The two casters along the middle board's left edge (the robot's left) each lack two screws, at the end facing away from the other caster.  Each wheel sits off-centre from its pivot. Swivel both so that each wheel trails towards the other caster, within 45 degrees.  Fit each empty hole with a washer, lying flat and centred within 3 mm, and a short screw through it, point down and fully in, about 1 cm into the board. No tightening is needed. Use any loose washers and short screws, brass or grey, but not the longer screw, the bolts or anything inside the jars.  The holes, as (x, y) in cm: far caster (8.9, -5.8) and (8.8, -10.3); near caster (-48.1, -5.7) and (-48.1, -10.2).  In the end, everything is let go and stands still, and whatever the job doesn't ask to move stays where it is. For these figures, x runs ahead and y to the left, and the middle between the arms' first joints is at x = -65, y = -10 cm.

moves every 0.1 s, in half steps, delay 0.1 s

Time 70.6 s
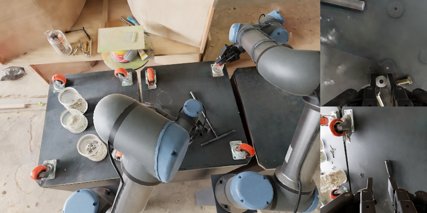C565 R569719416432570478571570507024 L528765337500600500419500442018

L500466500500534500490
L500466500500546500490
L501466502500544500490
L501476502502528499490
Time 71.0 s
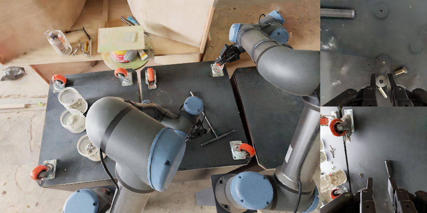C565 R569719416432570478571570507024 L528759337500600500409500459018

L500488500500510500490
hold
hold
hold
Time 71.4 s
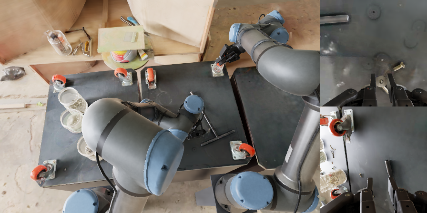C565 R569719416432570478571570507024 L528757337500600499406500467018

hold
L495494498502502499490
L483480489502510499490
L463462476504518499490
L443446462506528498490
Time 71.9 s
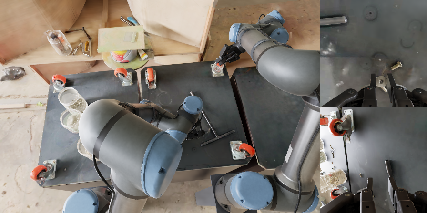C565 R569719416432570478571570507024 L527755336500600500405501470018

L426438447507534497490
L415434434507540497490
L408438421509544496490
L407446411510546498490
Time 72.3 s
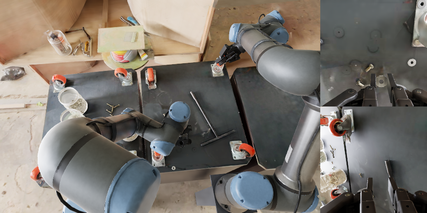C565 R569719416432570478571570507024 L513744326503600504400503492018

L410460404510548498490
L416472401511546500490
L423486405511544500490
L435496413511538502490
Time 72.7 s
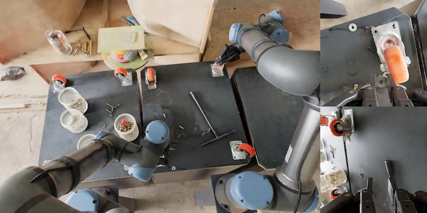C565 R569719416432570478571570507024 L497737308506599510402503522018

L446504426510532503490
L461508442507524502490
L476508464503516501490
L490504485500508500490
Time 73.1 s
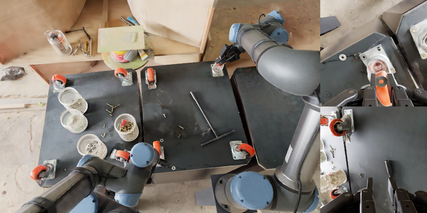C565 R569719416432570478571570507024 L487737295507599514409501541018

L497502497
hold
hold
hold
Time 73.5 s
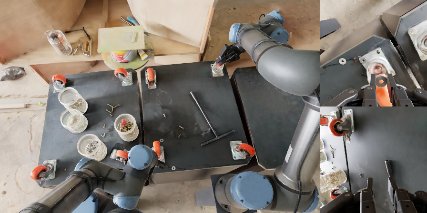C565 R569719416432570478571570507024 L487737294507599514409501542018

L499514498
L501524497
L501532497
L501532497
L499532498
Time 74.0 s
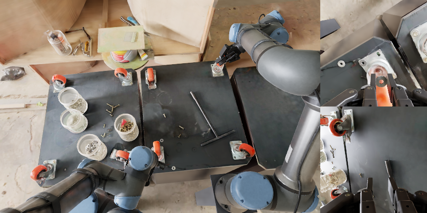C565 R569719416432570478571570507024 L487741294507599514409501542018

L499532498
L499532498
L499534498
L499532498
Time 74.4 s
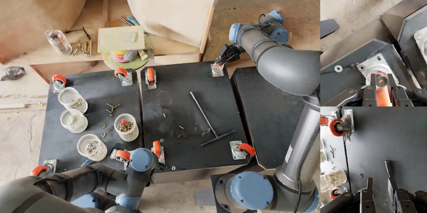C565 R569719416432570478571570507024 L487747294507599514409501542018

L500532500
L500532500
L499534498
L499532498
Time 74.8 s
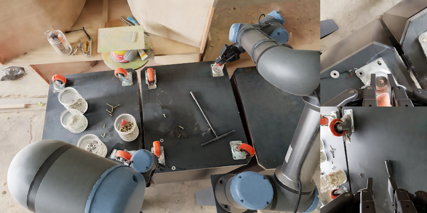C565 R569719416432570478571570507024 L487753294507599514409501542018

L499532498
L500532500
L499532498
L499532498
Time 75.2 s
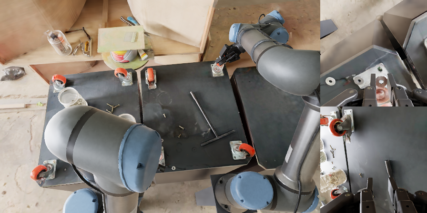C565 R569719416432570478571570507024 L487759294507599514409501542018

L499532498
L499522498
L502514499
L503510501
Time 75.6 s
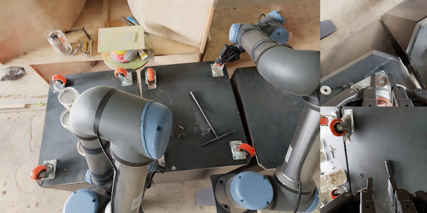C565 R569719416432570478571570507024 L487764294507599514409501542018

L501510502
L500508500
hold
hold
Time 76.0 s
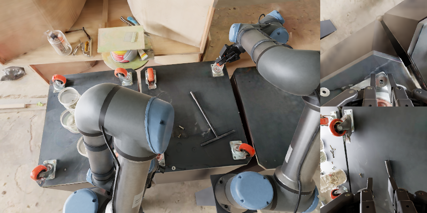C565 R569719416432570478571570507024 L487765294507599514409501542018

L500500500500500500514
L500500500500500500507
L500500500500500500507
hold
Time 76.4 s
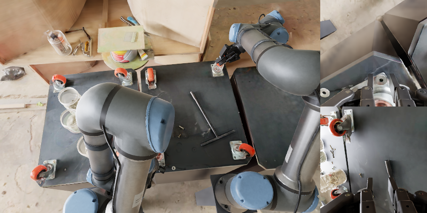C565 R569719416432570478571570507024 L487765294507599514409501542025

hold
hold
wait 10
L500496500
L500490500
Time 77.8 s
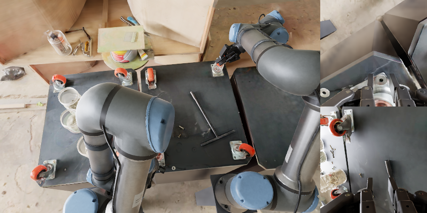C565 R569719416432570478571570507024 L487765294507599513409501542025

L499482498
L499478496
L499474496
L499474496
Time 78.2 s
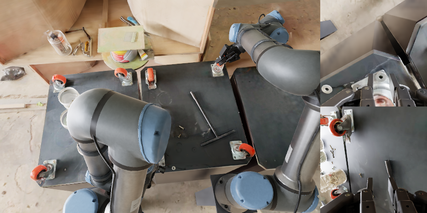C565 R569719416432570478571570507024 L487762294507599513409501542025

L497474497
L496476495
L499474496
L499474496
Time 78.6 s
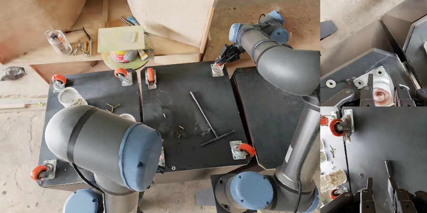C565 R569719416432570478571570507024 L486757293507599513409501542025

L499484498
L500494500
hold
hold
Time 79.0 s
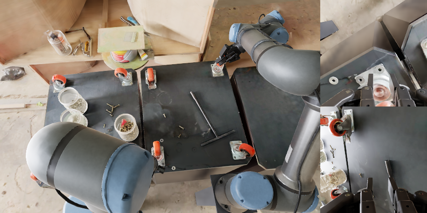C565 R569719416432570478571570507024 L486755292507599514409501542025

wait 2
L510498503
L536496506500502500500
L570490505499504503500
L600480499497506503500
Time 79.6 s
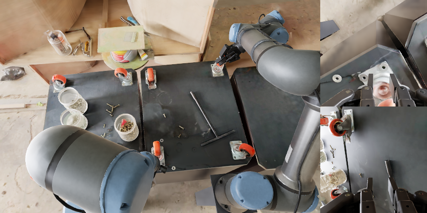C565 R569719416432570478571570507024 L492755293507599513410501543025

L609468489495506504500
L602464481496506501500
L570470482
L533486490
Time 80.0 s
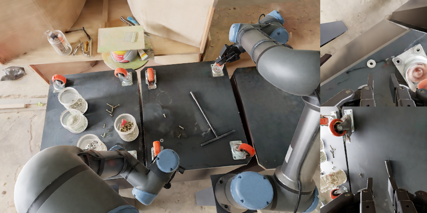C565 R569719416432570478571570507024 L509750291506599511411500546025

L507496497
hold
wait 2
L508504521499504503500
L529512570495508504500
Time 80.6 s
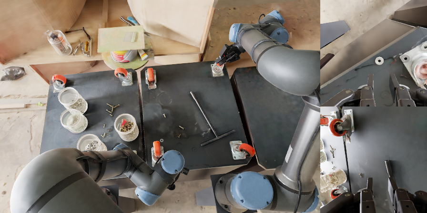C565 R569719416432570478571570507024 L512748291506599510412500547025

L549526635492514507500
L556540682488518509500
L546550696486522509500
L529550677488518507500
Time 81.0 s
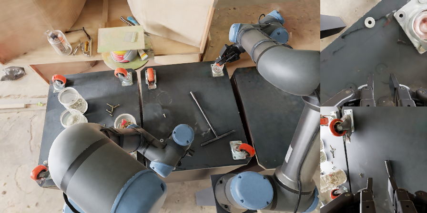C565 R569719416432570478571570507024 L520753315502600505416499555025

L514538621491512504500
L503520554496506500500
L501506513
hold
